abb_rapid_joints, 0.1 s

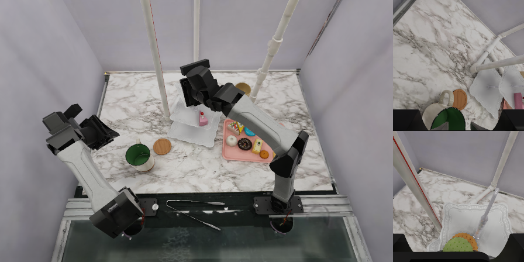R joints 50 109 119 -46 20 16, 355 51 296, 75 37 -55, 42 -91 -3, 43. L joints 40 61 69 -70 38 -2, 210 344 243, 68 -23 -69, 31 -77 56, 32. Camera -167 42 961, 49 -1 -87, -1 -100 0
T_ROB_R: MoveAbsJ [50.3,108.5,118.7,-46.3,20.1,16.4], vmax, fine, tool0;
T_ROB_R: g_MoveTo 43.2;
T_ROB_L: MoveAbsJ [40.1,60.9,69.4,-69.9,38.0,-2.2], vmax, fine, tool0;
T_ROB_L: g_MoveTo 32.2;

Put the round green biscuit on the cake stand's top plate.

T_ROB_R: g_MoveTo 57.2;
T_ROB_L: g_MoveTo 32.3;
